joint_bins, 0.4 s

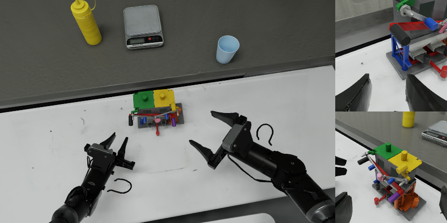R joints 9 72 -38 -81 -33 64, 329 -125 226, 68 65 -35, 70 -72 2, 94. L joints -23 98 -28 7 -45 1, 369 130 102, 83 -41 -37, -48 -87 -10, 35. Camera 161 1 794, 38 -5 -92, -14 -99 0

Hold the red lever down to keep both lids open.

128 121 127 115 129 144 254 89 122 118 34 139 178 92
